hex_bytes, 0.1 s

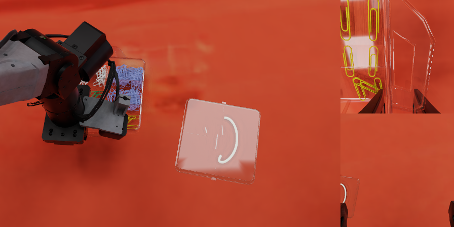R 346 398 276, 0 88 47, 100 0 1, 98. L -151 683 245, -2 100 -3, -4 -3 -100, 28. Camera 712, 3 92 38, 100 -3 0

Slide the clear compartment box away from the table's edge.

800800800800800800000800800800800800800FFF
